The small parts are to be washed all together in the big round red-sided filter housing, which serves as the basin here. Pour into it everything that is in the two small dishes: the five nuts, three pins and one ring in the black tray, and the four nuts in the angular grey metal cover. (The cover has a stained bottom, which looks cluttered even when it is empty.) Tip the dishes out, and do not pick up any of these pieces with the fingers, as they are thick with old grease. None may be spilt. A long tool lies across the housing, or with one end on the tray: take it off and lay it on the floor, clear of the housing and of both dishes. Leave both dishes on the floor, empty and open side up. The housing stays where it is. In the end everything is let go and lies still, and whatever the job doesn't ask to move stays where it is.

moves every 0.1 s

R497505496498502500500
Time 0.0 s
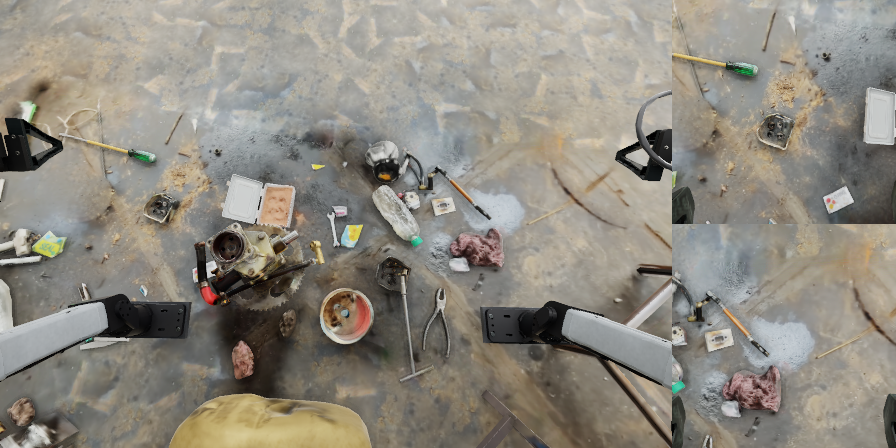C576 R622610310499589546600501499098 L378607314501588547600500498098

R494510493496505499500
R481520485494506499500
R469526477493507500500
R457530470493505500494
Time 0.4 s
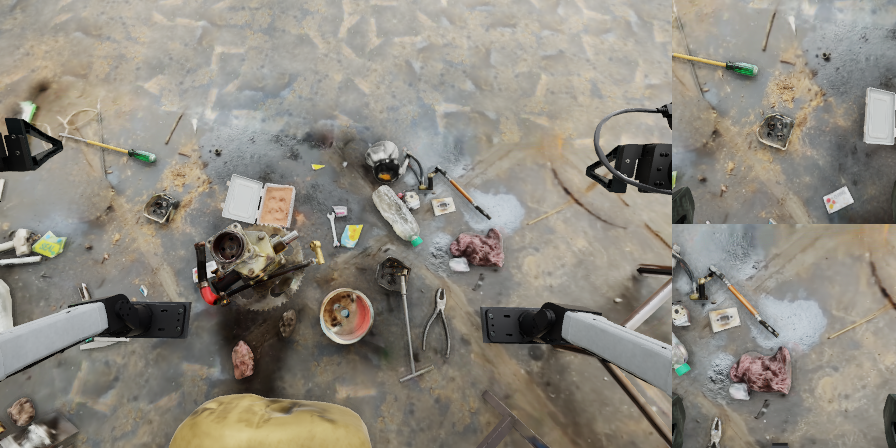C576 R614619305499593537600501499097 L378607314501588547600500498098

R450532468493505500494
R447536468493505501491
R447539468493506501494
R449540467494507501491
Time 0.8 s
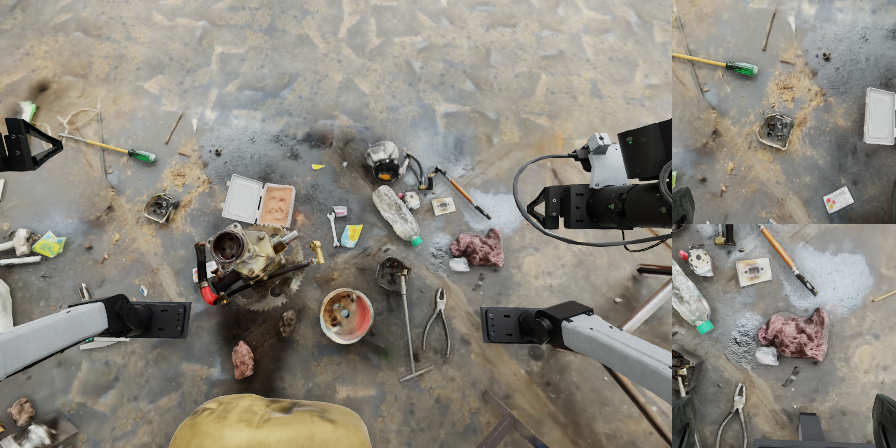C576 R594633293498597525600501504086 L378607314501588547600500498098

R449539467496506501494
R449539466497507502491
R449539465498507502494
R448539463499507503491
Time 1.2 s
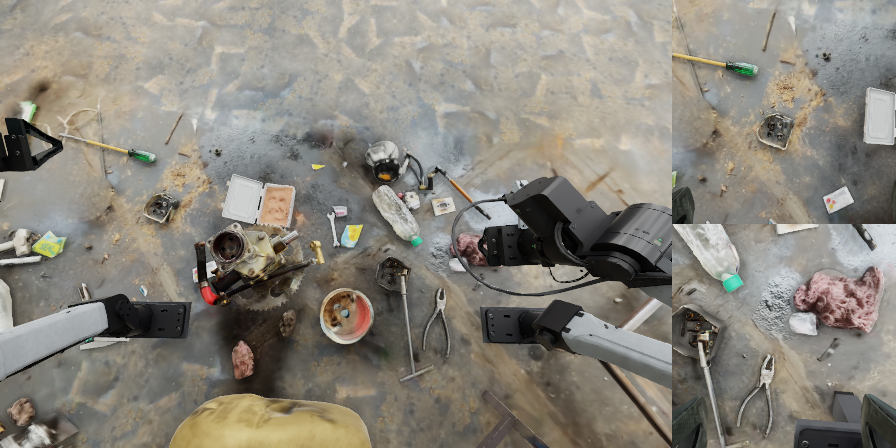C576 R576647279497598517600501509075 L378607314501588547600500498098

R448541462499507503494
R448543459499507503491
R448543457500507503493
R448543455501507504490
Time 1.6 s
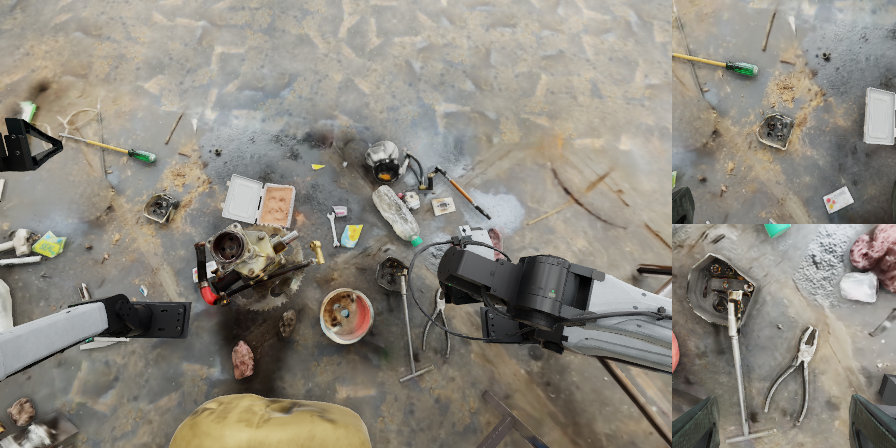C576 R559662262497599513599501513063 L378607314501588547600500498098

R448544453502507506494
R455549455503506506491
R461553456503504505494
R478553471503503502491
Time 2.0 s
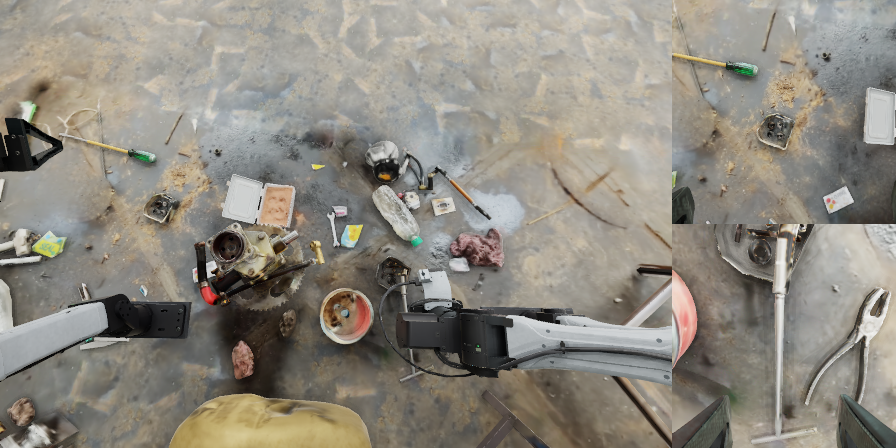C576 R546679245496599512599502515051 L378607314501588547600500498098

R490550484503503500494
R501536498504503499491
R506524504504503498494
R504511505504502499500
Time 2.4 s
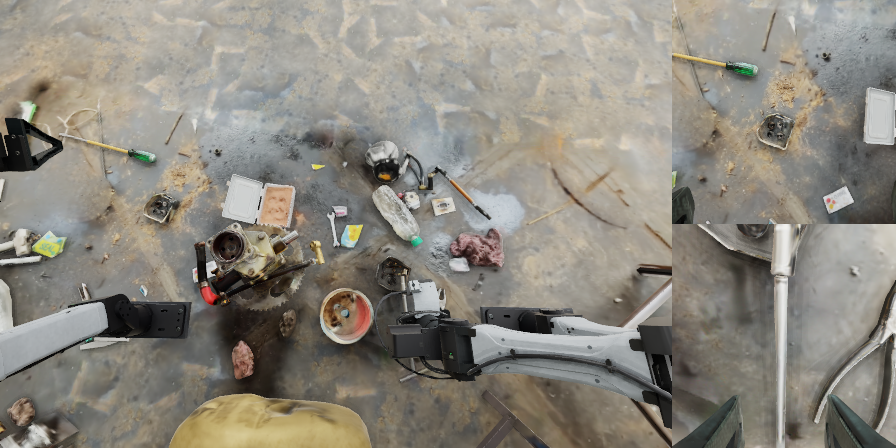C576 R546691242498599512599500513041 L378607314501588547600500498098

R503504505504501499500
R504502504503501498500
R506502504503500497500
R507502504503500497500
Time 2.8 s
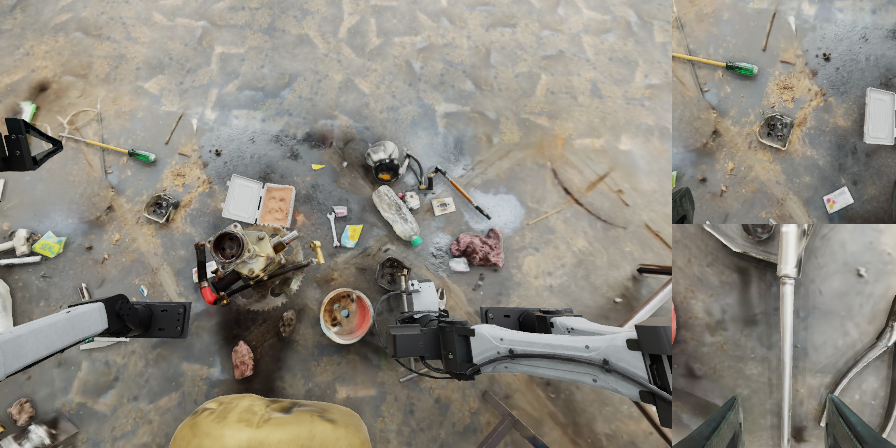C576 R545691242497599513599502513041 L378607314501588547600500498098

R507502504503500497500
R507502504503500497500
R506501503502500497500
R505501501
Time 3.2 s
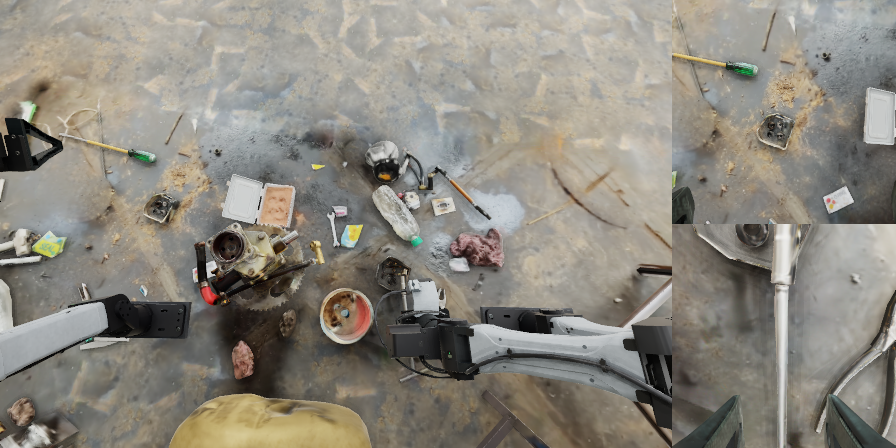C576 R546692243498599515599500513041 L378607314501588547600500498098

R504500500
R503500500
hold
hold
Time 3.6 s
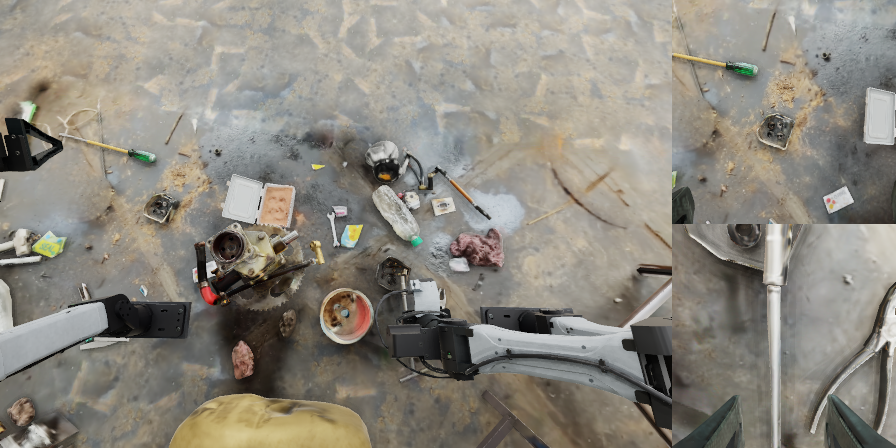C576 R547692244500599515599498513041 L378607314501588547600500498098

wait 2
R494503499500500502500
R489507499500500505500
R484516498500501506500
R481524497500501507500
R485530496500500505500
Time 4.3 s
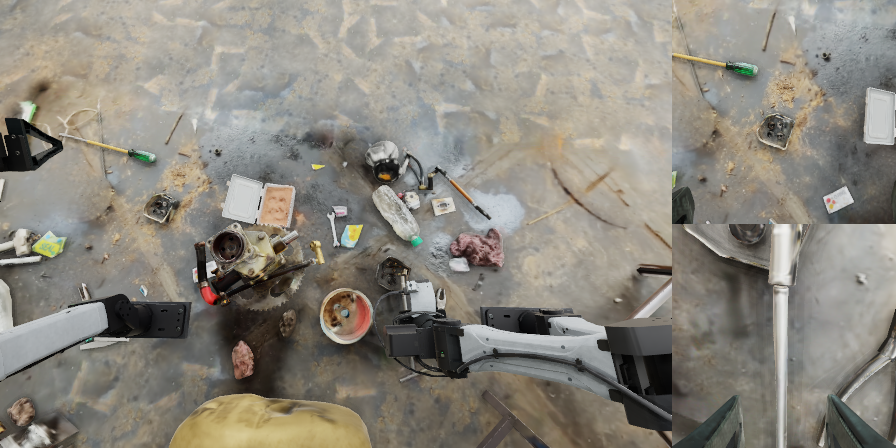C576 R546697243499599516599499513041 L378607314501588547600500498098

R489533497500500504500
R492529498500500503500
R492526499500500503500
R492519499500500504500
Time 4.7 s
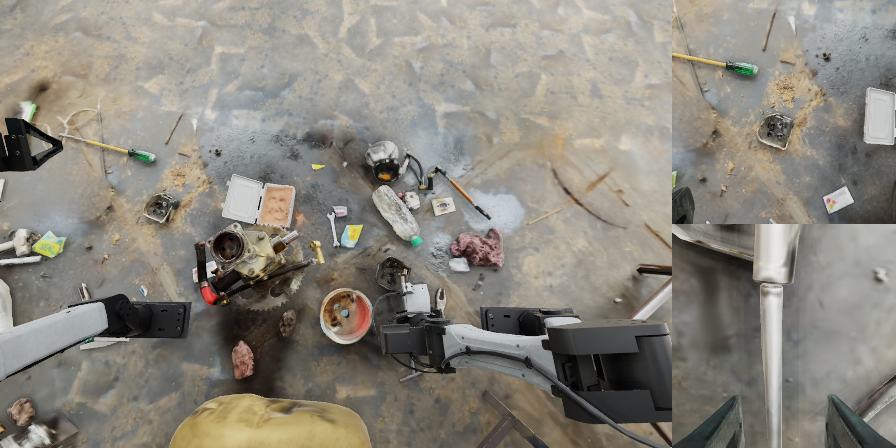C576 R547707243501599516599497513041 L378607314501588547600500498098

R493516499500500503500
R494511499
R494507500
R494504500
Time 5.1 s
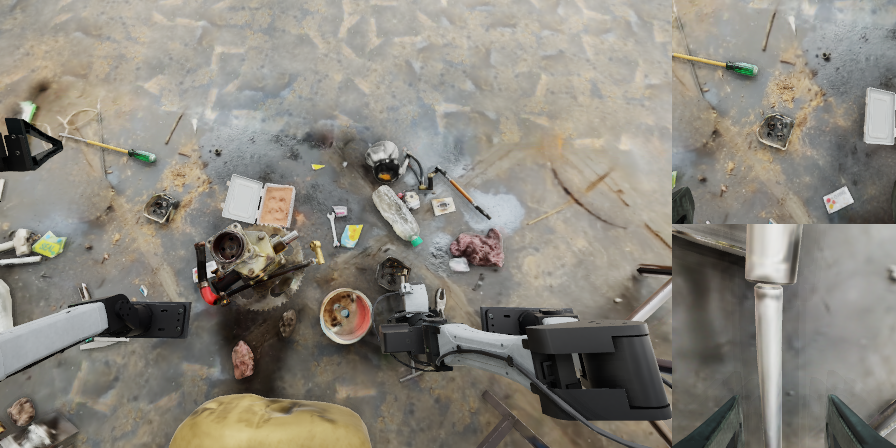C576 R547710243501599516599497513041 L378607314501588547600500498098

R495502500
R495501500
R496501500
R496501500
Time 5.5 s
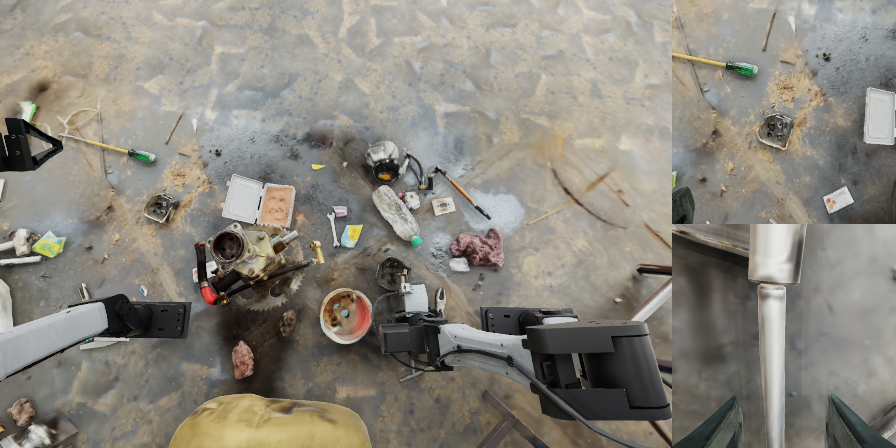C576 R547711243500599516599498513041 L378607314501588547600500498098

R496501500
R497501500
R498501500
hold
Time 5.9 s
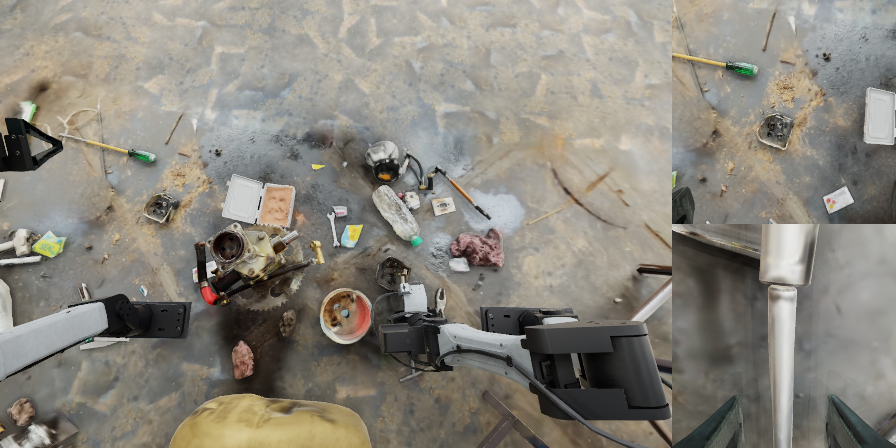C576 R546711243499599516599499513041 L378607314501588547600500498098

hold
R500500500500500499460
R500500500500500499460
R500500500500500499482
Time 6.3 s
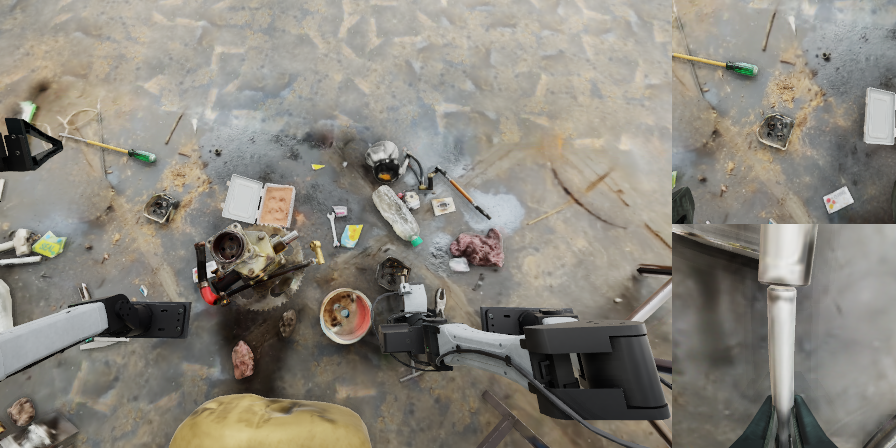C576 R546711243499599516599500512009 L378607314501588547600500498098

R500500500500500499493
R500500500500499499493
R500500500500499499493
hold
hold
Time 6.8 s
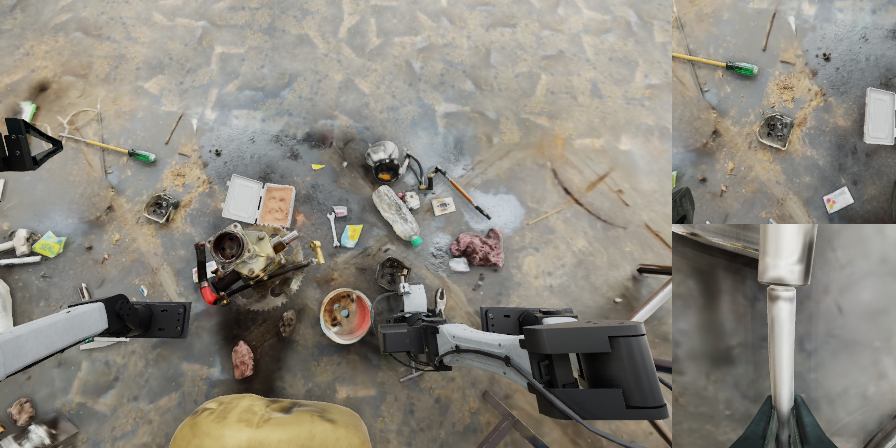C576 R546711243499599516599499512009 L378607314501588547600500498098

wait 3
R498493500500500501493
R495486500500500502493
R496473500
R495461500
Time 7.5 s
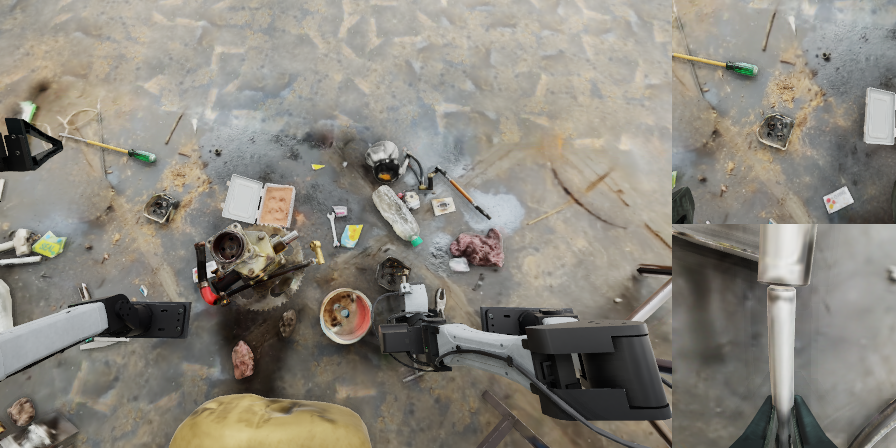C576 R547709243502599516599496513009 L378607314501588547600500498098

R494453511499502501493
R495454522498504497493
R501462547497506493493
R510469566497507491493
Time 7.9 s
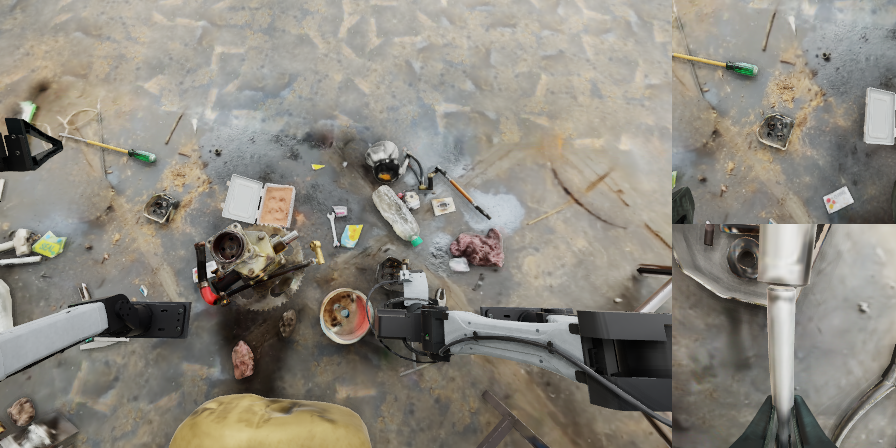C576 R545698252505599515600494508009 L378607314501588547600500498098

R518476576497505493493
R521480576497501497493
R525486574497496501493
R527489573498493505493
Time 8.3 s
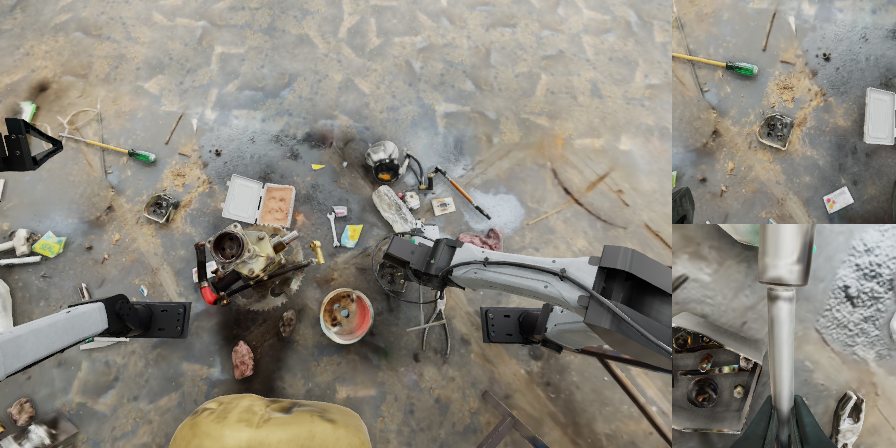C576 R554695277513599511599487499009 L378607314501588547600500498098

R535490566497491507493
R539490559497491509493
R550491546497490510493
R559492536497490509493
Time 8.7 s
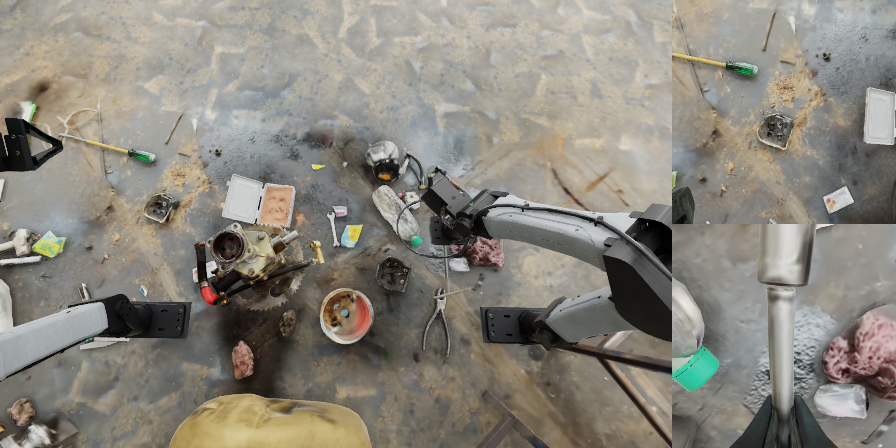C576 R573695295511599504599489501009 L378607314501588547600500498098

R566493527497490509493
R568494525498490508493
R569496523500489508493
R569497523501488507493
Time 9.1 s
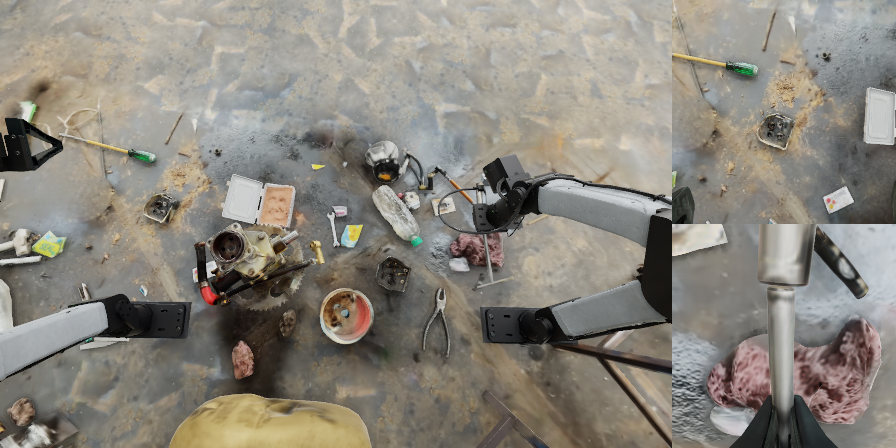C576 R600696301508600496600492503009 L378607314501588547600500498098

R569502521504487507493
R570507520506486506493
R562517514507487505493
R554523509508488505493
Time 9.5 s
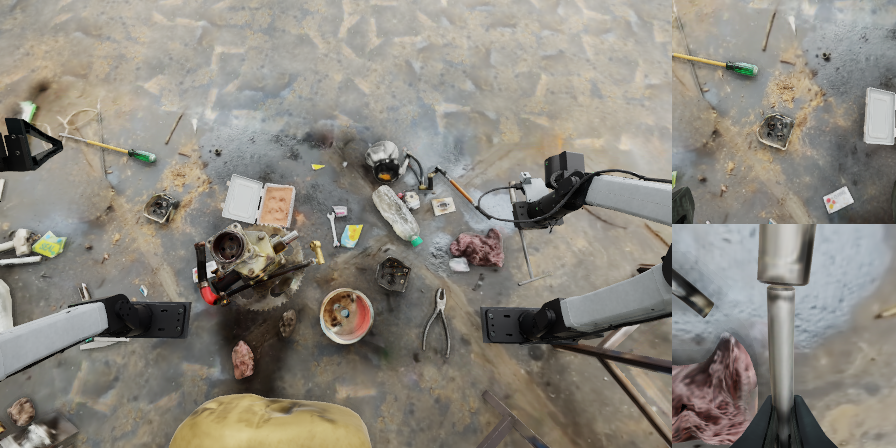C576 R625700303506600496600495507009 L378607314501588547600500498098

R538526506508491505493
R527527504508494504493
R512525506507496504493
R503523508506498504493
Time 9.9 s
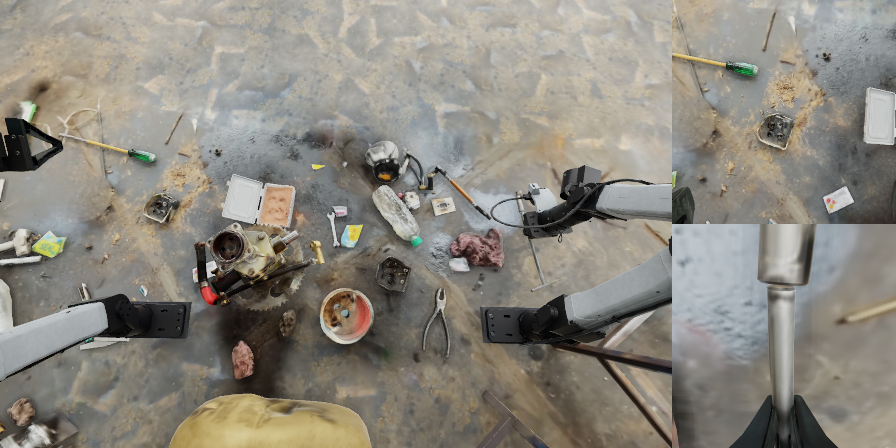C576 R634709300504600495599497512009 L378607314501588547600500498098

R497517509506499504493
R496514508506500504493
R496508508506501503493
R496505508505501503493
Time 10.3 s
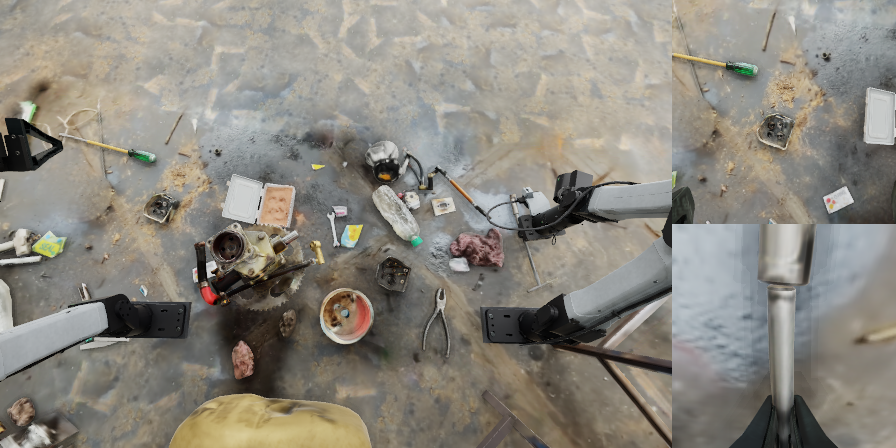C576 R634714299503600495599498514009 L378607314501588547600500498098

R496501508505501503526
R497500508505501503526
R497500507505502503520
R496500507505502503500
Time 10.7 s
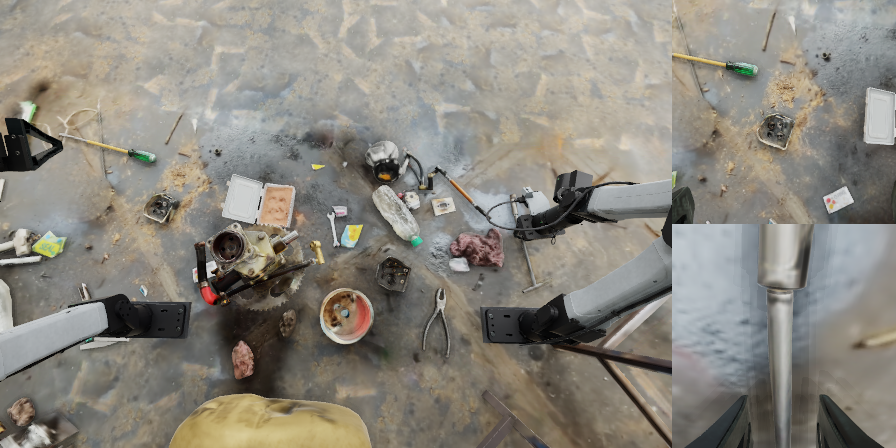C576 R634714300503600496599497514034 L378607314501588547600500498098

R496500506504502503500
R496500504503502503500
R497500503502501503500
R498499501
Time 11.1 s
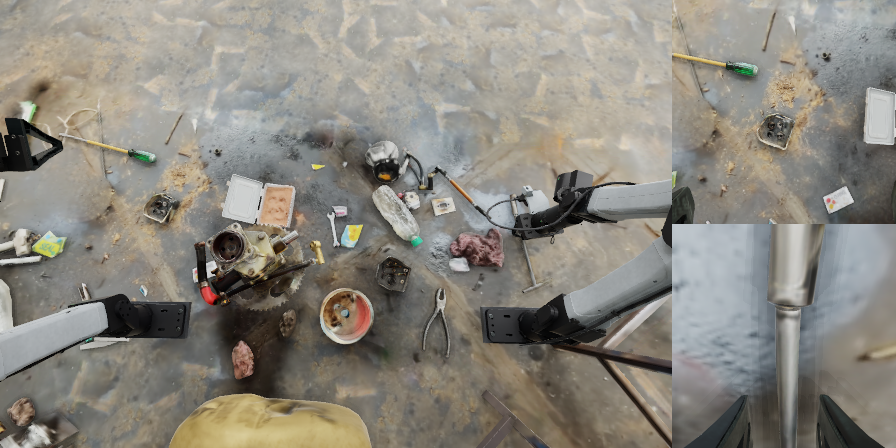C576 R633715301501600499599500514034 L378607314501588547600500498098

hold
hold
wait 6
R501492503501500499500
R501485505502500499500
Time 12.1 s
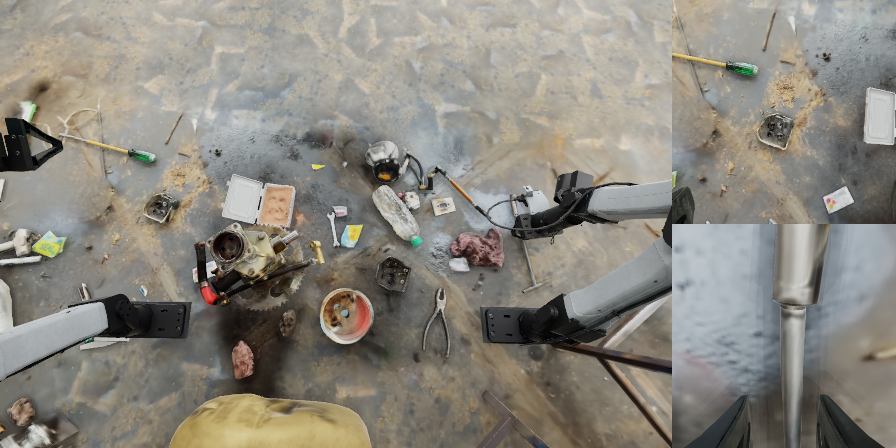C576 R632714301500600499599501514034 L378607314501588547600500498098

R502473504
R502463504
R492460498501498499513
R483461493501497500513
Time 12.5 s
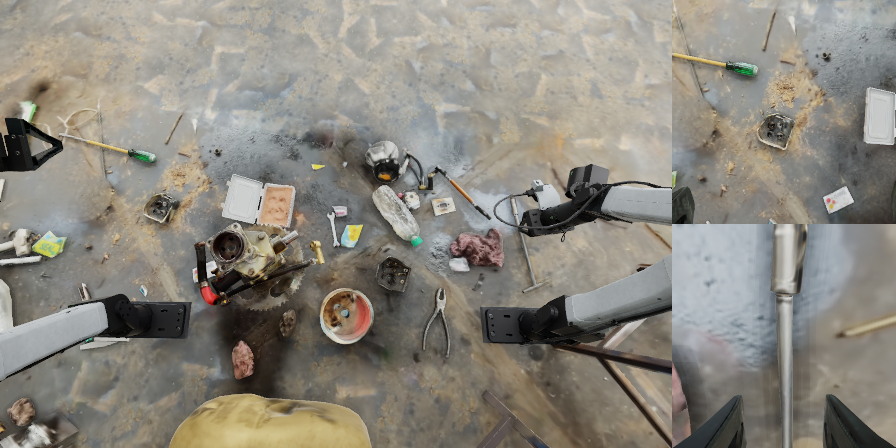C576 R633704303501600503599499513043 L378607314501588547600500498098

R460468485503493500520
R439475477505489501513
R425483471508485502520
R424486473511485503514
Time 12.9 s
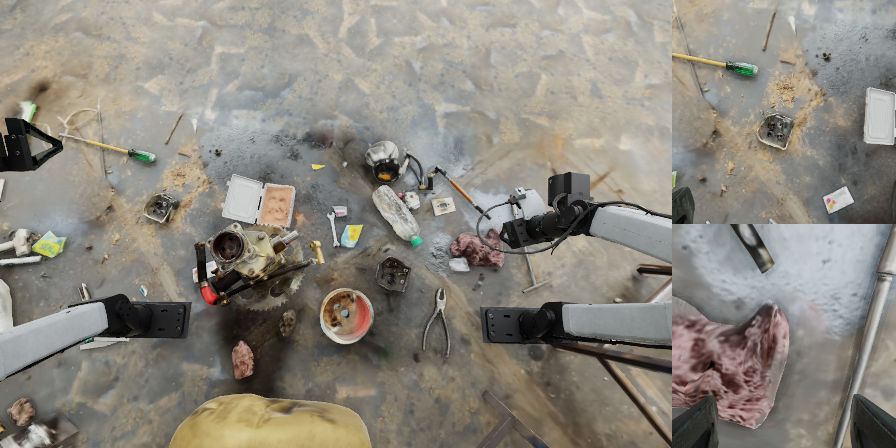C576 R614696294500600509596497529069 L378607314501588547600500498098

R427489477515485505520
R428490480517486507513
R429488482520485510520
R429485483521484512514
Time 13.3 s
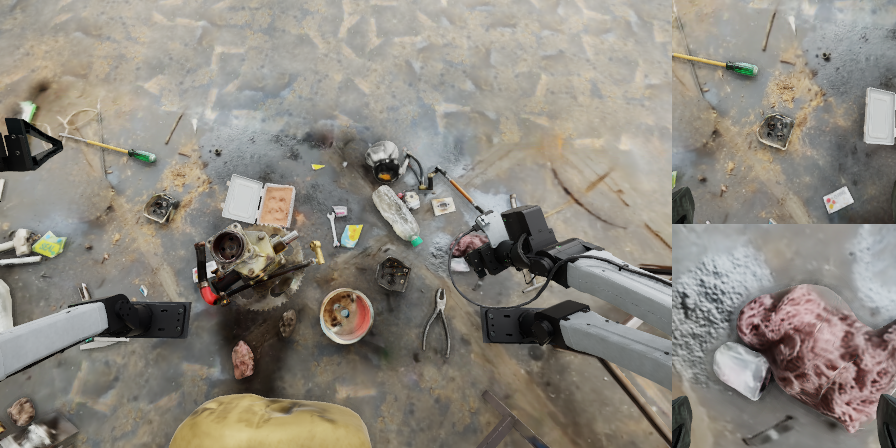C576 R590694284489597522586498551095 L378607314501588547600500498098

R429481483523484516507
R429477483524484518500
R427471481524484524500
R423465479524483528500
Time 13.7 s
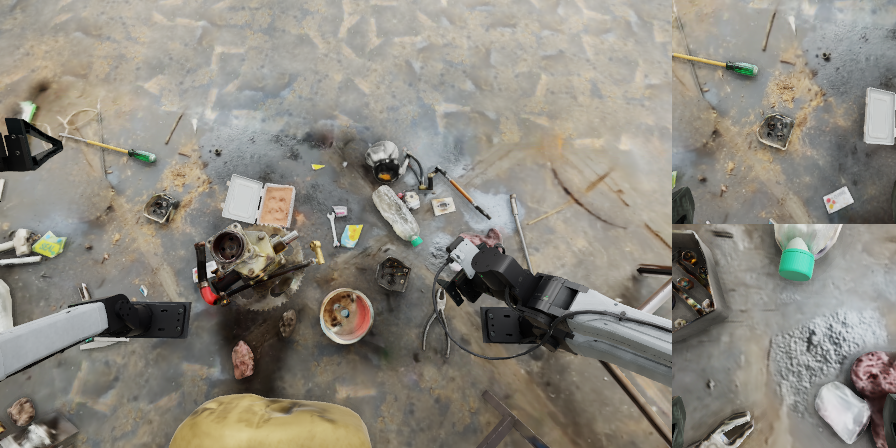C576 R568689273465587533568499573098 L378607314501588547600500498098

R427469478520485529500
R432473477516486528500
R443484487512491525500
R451492496509494522500
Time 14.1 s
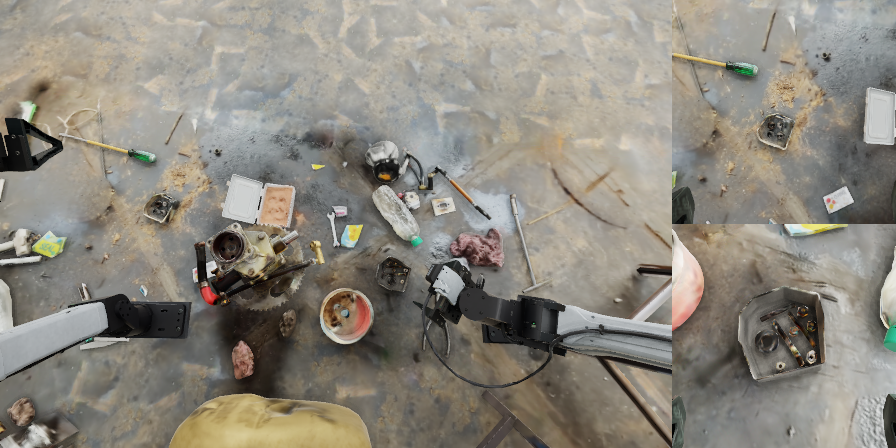C576 R552689263444576532552501586098 L378607314501588547600500498098

R467509507506499514500
R477521512505501507500
R484517512504502505500
R488511510504501503500
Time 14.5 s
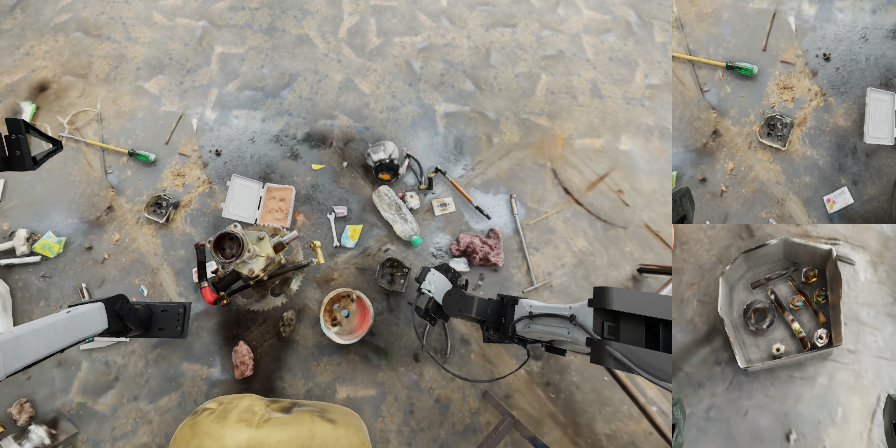C576 R553702263450581531552499586098 L378607314501588547600500498098

R483495509505501508500
R482490508505500508500
R484489507505500507500
R486490507504500506500
